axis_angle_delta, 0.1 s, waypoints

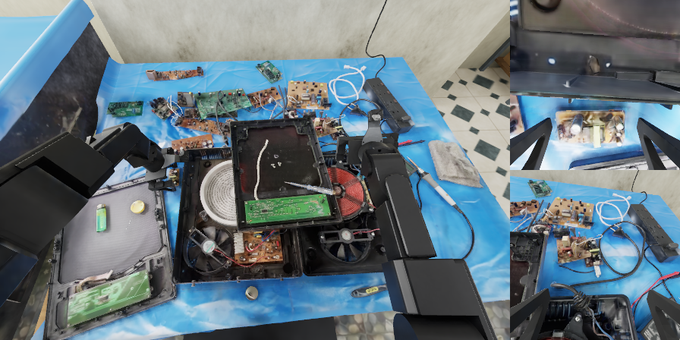R 609 -271 165, 85 -10 -52, -3 -99 14, 99. L 568 290 14, 2 -25 -97, -99 -13 1, 87. Base. Camera 218 26 673, 50 -1 -87, 0 -100 0

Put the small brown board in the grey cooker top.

right position: 0.0 0.0 0.0; rotation: 0.56 0.48 -0.68 0.1
left position: 0.4 0.0 -0.1; rotation: 0.94 -0.15 -0.30 0.1; gripper: 5.0
base: 0.0 0.0 0.1
